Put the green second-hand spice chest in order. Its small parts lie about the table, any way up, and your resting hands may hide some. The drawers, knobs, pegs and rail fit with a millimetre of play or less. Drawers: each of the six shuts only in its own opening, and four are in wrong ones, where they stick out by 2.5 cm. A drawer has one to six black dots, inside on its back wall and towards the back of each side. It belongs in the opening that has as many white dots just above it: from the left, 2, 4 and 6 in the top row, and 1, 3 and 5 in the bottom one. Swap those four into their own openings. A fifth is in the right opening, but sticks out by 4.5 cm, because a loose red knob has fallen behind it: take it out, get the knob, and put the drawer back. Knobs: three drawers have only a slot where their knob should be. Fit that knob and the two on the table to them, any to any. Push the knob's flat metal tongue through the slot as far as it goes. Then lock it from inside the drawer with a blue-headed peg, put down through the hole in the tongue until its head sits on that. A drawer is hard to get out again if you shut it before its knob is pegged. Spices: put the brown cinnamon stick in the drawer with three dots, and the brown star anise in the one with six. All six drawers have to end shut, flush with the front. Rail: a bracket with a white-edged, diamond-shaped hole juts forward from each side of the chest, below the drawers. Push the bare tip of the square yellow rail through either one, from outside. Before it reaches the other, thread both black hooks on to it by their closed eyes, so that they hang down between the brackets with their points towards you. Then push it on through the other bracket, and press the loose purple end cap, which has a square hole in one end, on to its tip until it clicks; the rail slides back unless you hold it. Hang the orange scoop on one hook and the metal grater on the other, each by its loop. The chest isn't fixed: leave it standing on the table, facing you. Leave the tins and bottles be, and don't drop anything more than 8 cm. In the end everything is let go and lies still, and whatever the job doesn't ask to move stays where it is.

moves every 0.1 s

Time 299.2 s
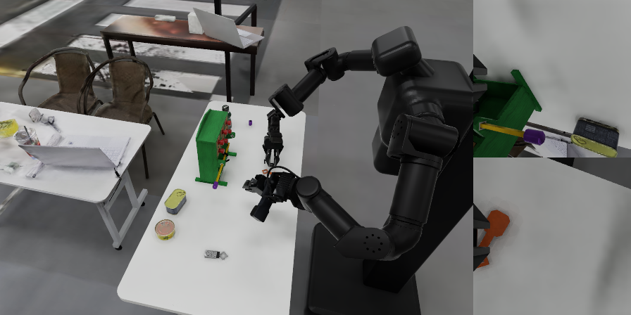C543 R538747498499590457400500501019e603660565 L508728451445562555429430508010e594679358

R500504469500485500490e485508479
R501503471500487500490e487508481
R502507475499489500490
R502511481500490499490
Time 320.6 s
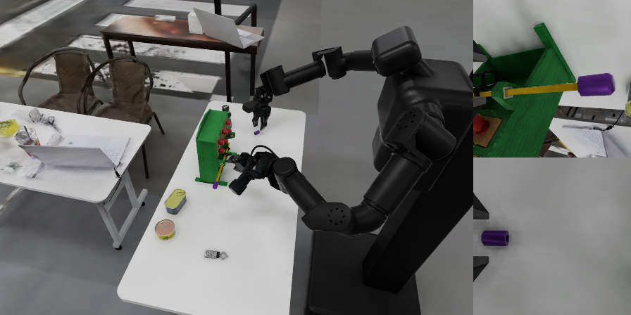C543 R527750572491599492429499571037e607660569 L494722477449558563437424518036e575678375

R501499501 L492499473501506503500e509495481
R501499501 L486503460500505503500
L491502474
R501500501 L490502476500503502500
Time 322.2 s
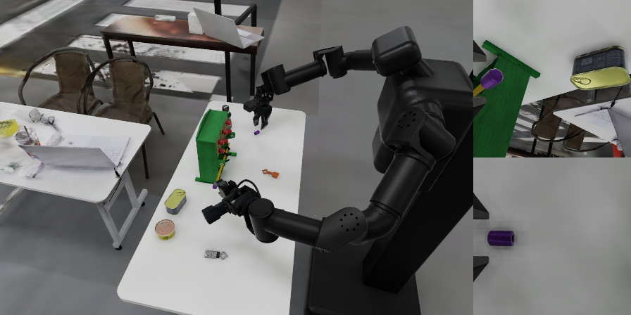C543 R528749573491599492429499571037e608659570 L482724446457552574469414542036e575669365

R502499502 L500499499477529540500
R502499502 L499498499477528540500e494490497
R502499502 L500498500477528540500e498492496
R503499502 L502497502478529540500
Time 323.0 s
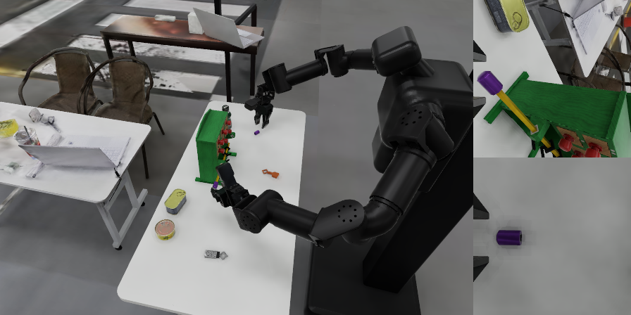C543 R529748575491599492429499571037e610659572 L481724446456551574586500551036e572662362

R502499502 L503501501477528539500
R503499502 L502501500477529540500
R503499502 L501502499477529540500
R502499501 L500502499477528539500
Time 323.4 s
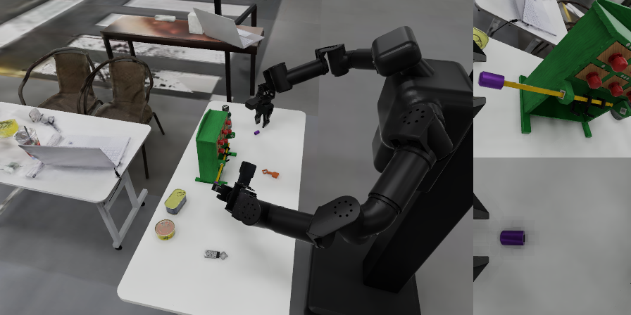C543 R530748576491599492429499571037e611658573 L481724446457552574579562502036e570661362

R502500501 L500501500487516522500
L499499499497504506500e501503501
Le503504499
hold
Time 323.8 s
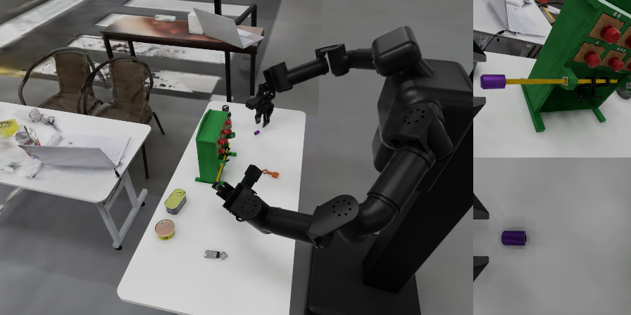C543 R530748576491599492429499571037e611658573 L481724445457551574570571492036e570661363

L502501501
hold
hold
hold
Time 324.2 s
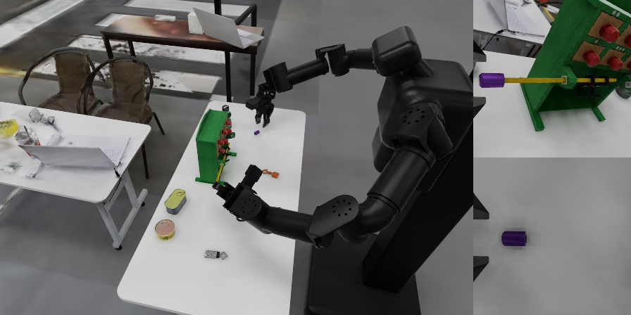C543 R531748576491599492429499571037e611658573 L481724446457551574570571491036e570661363

hold
R496506497
R492513493
R493511493
R495510494
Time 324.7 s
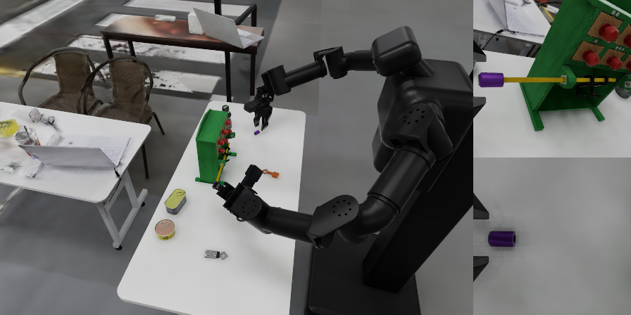C543 R528751574491599491430499571037e608660570 L482724446457551574570571491036e570661363

R494510496
R494511494
R496507495
R498505497
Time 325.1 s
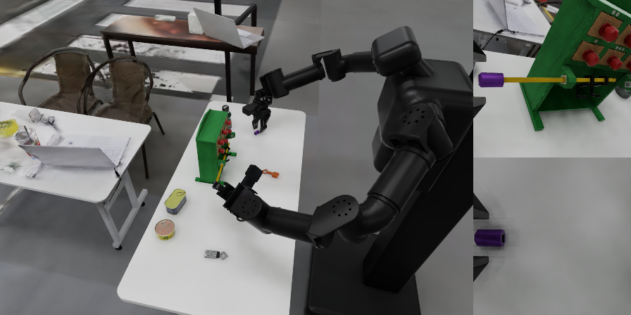C543 R527754572491599491430500571037e606662567 L481724446457551574570571491036e570661363

R497506498
R496507497
R498505497
R498504498
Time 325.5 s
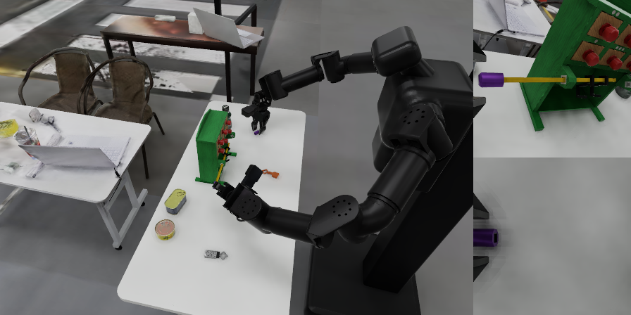C543 R526756571491599491430499571037e605663565 L481724446457551574570571491036e570661363

R498505498
R498505498
R499504498
R499502499500500499463
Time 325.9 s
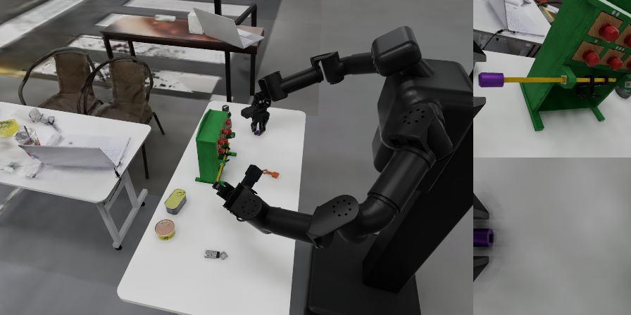C543 R525757571491599491430500571032e604663564 L481724446457551574570571491036e570661363

R499501500500500499463
R499500500500500500474
R500500499500500500484
R499500499500500500483
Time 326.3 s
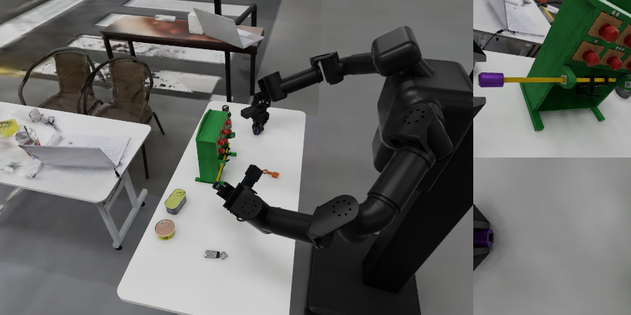C543 R525758571491599491430500571018e603663564 L481724446457551574570571491036e570661363

R500500500500500500483
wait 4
R500489500
R500478500
R497478498496502507490
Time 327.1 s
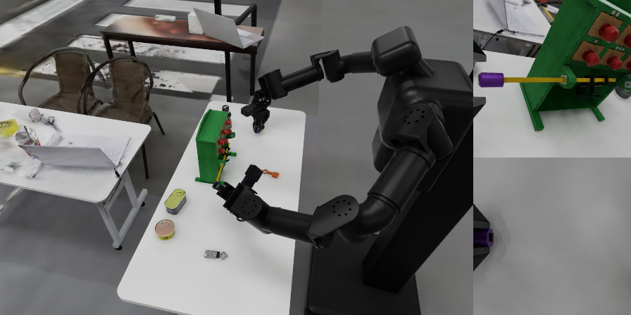C543 R525753570490599490430500571018e606662566 L481724446457551574570571491036e570661363

R495483495493504513490
R499492494491506514490
R498496490491506514490
R498498488491506514490
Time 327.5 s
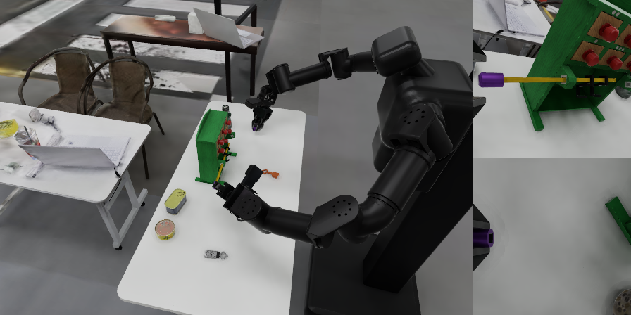C543 R522749566469593480436495577018e616663573 L481724446457551574570571491036e570661363

R498499487491505514490
R499500488491505514490
R499502488491506514490
R499503488491506514490
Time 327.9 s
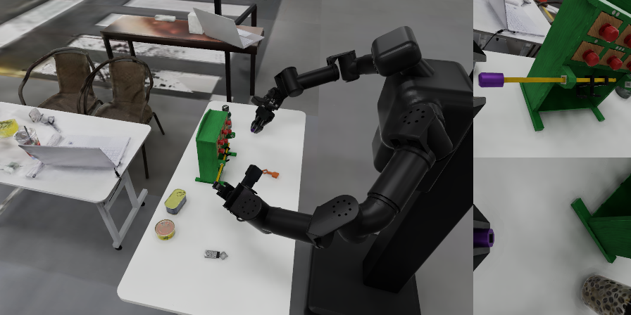C543 R520747561448581472444492582018e626668575 L481724446457551574570571491036e570661363

R500503488491506514490
R500503488491506514490
R500504488490506514490
R499505487490506513490
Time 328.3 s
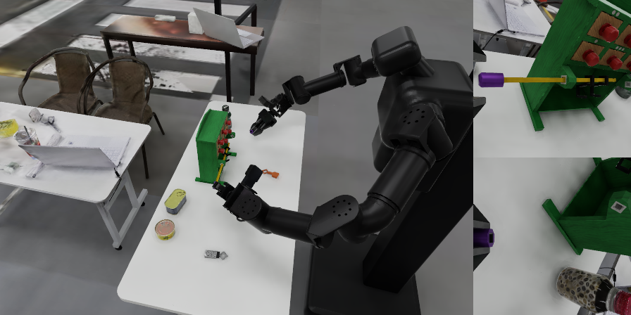C543 R518746557431565468452492587018e634672574 L481724446457551574570571491036e570661363

R499506487491506513490
R498505486491505514490
R499505487491506514490
R500506493494504507490
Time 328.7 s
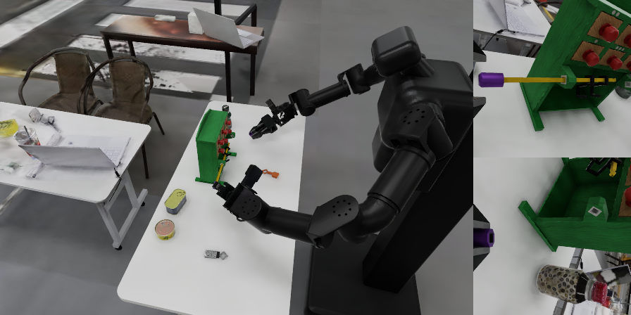C543 R517747551417545467460494592018e637681567 L481724446457551574570571491036e570661363

R500506493495503506490
R496500494494504509490
R499504491494504508490
R500504494497502504490
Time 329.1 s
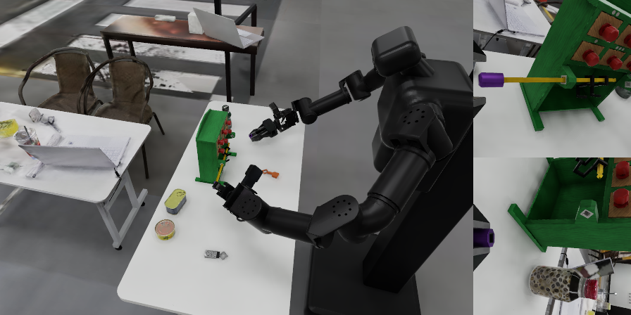C543 R516748548411533468465497594018e637686562 L481724446457551574570571491036e570661363

R499502496497502505490
R497500495496503507490
R498503492495503507490
R498503493495503506490
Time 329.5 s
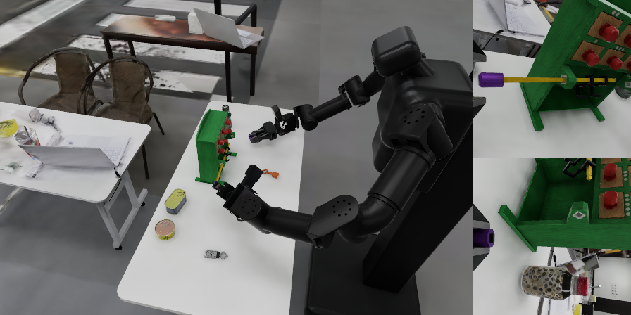C543 R515747546408523469468499595018e636689557 L481724446457551574570571491036e570661363

R499503497497502503490
R500502498
hold
hold
L497504505
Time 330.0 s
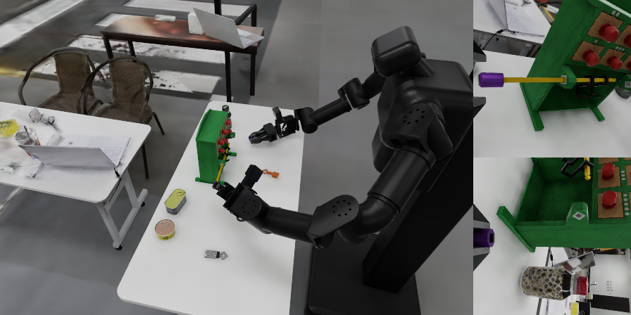C543 R515748546407521470469500595018e635690554 L481724446457551574570571491036e570661363

L494507510
L494508512
L495506509
L496505507
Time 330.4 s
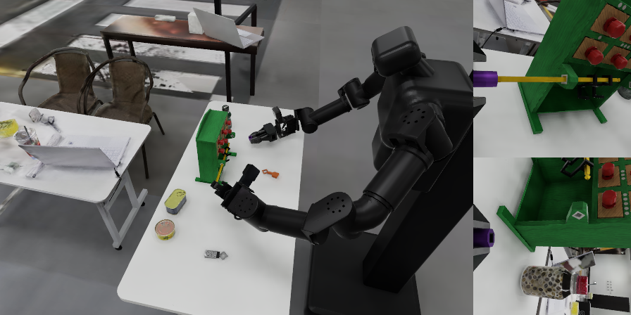C543 R515748546407521470469500595018e635690554 L479727450457551574570571492036e568663368

L498502504
L498502504
L497503505
L497504507
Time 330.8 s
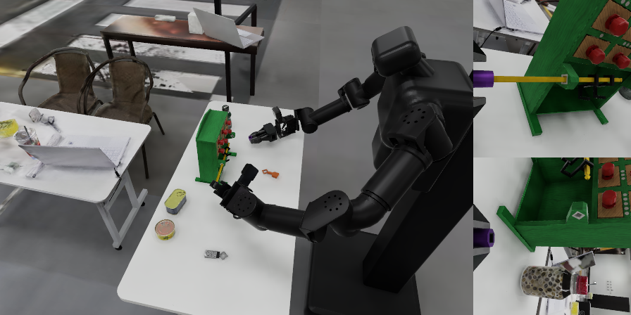C543 R515748546407521470469500595018e635690554 L478728451457551574570571492036e567664370

L498503505
L498502503
L499501502500500500464
L499500501500500500464
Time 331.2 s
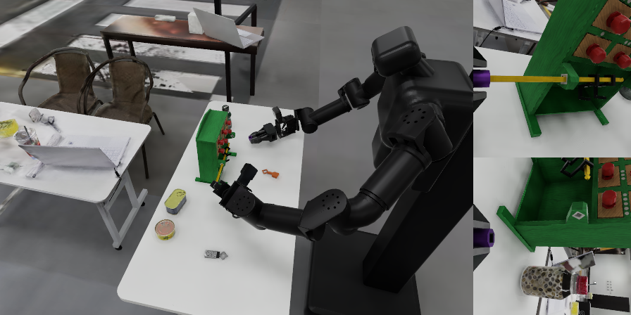C543 R515748546407521470469500595018e635690554 L478729452457551574570571492025e566665371

L500500501500500500476
L500500501500500500483
L500500501500500500483
L500500501500500500483
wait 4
L500497501498500500490
L501495502495500501490
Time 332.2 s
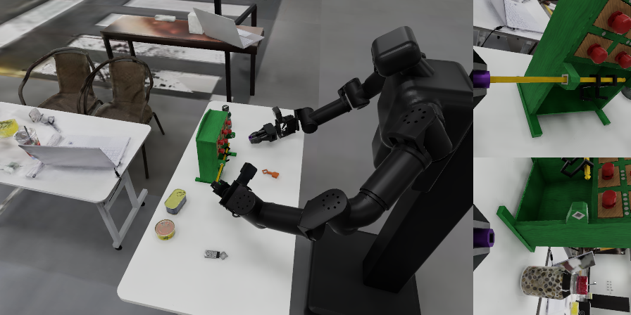C543 R515748546407521470469500595018e635690554 L477729453457553573571570491018e566664371

L501493503494501502490
L502492503495501501490
L503495510497501501490
L504497516
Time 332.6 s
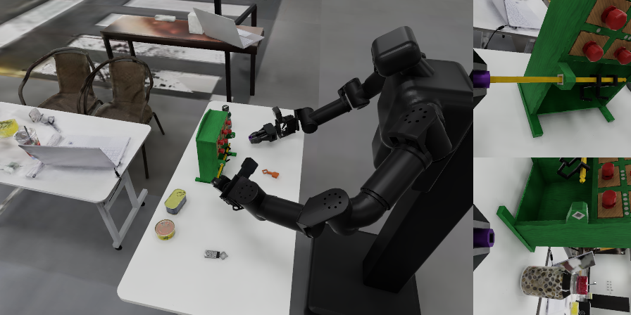C543 R515748546407521470469500595018e635690554 L478727454456557570570570486018e566662370

L504498515
L503499511
L503499510
L503499510
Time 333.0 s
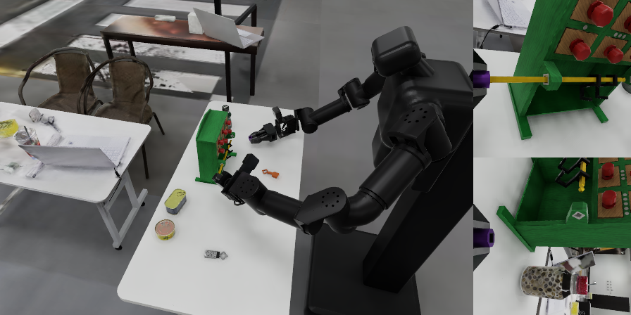C543 R515748546407521470469500595018e635690554 L479727460456557570569571486018e565663371

L502499509
L502499508
L502499508
L502499507
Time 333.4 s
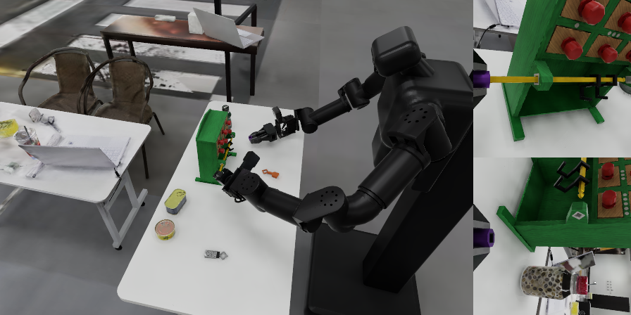C543 R515748546407521470469500595018e635690554 L480727463456557570569571486018e565664373

L502499506
L501499503
hold
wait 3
L501499501499499500490
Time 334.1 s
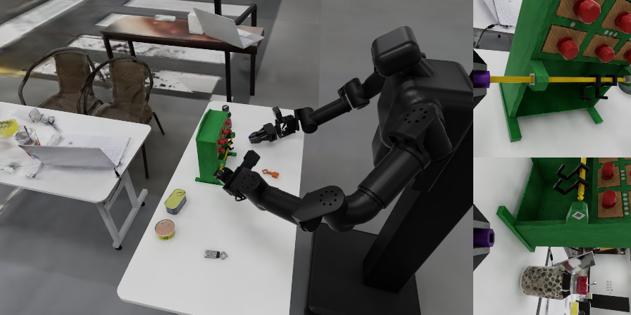C543 R515748546407521470469500595018e635690554 L480727464456557570569571486018e564664373

L501499504
L502500507
L501500506
L501500503
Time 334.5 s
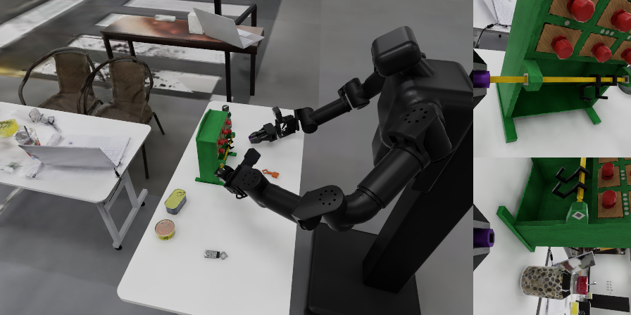C543 R515748546407521470469500595018e635690554 L481727466456557569569571486018e564664374

hold
hold
hold
L501500503
L501500506
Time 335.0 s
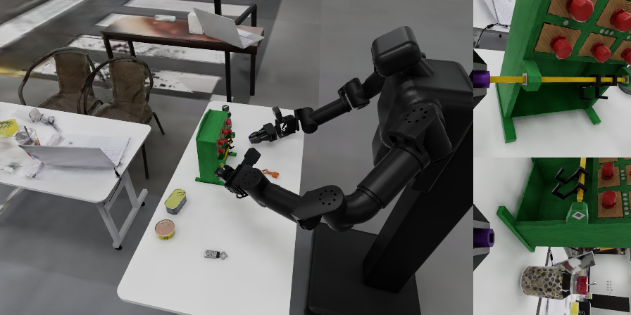C543 R515748546407521470469500595018e635690554 L481727467456557569569571486018e564664374

L501500505
L501500503
L501500503
L501500503
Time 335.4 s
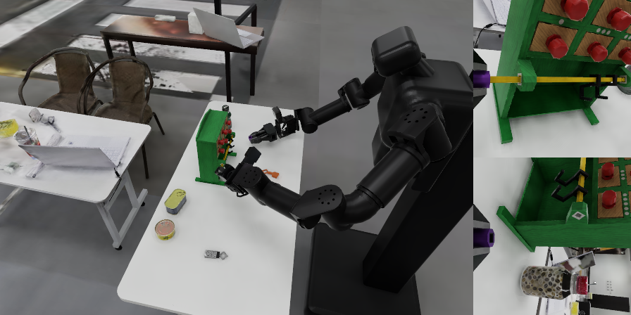C543 R515748546407521470469500595018e635690554 L481727468456557569569571486018e564664374

L501500504
L501500504
L501500504
L501500503
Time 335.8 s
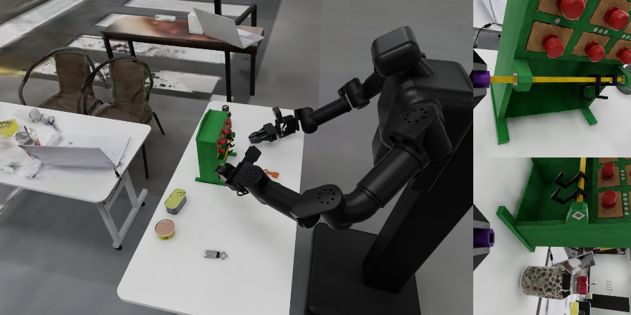C543 R515748546407521470469500595018e635690554 L481727469456557569569571486018e564664375

L501500504
L500500503
hold
hold
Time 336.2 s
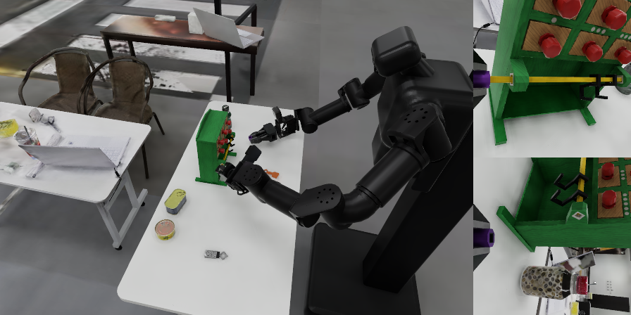C543 R515748546407521470469500595018e635690554 L481727470456557569569571486018e564665376

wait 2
L501500504
L502500508
L502500507
L501500506
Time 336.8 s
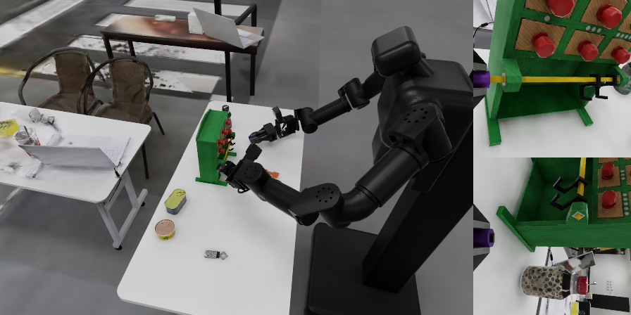C543 R515748546407521470469500595018e635690554 L482727472456557569569571486018e563665377

L501500506
L502500507
L501500505
L501500504
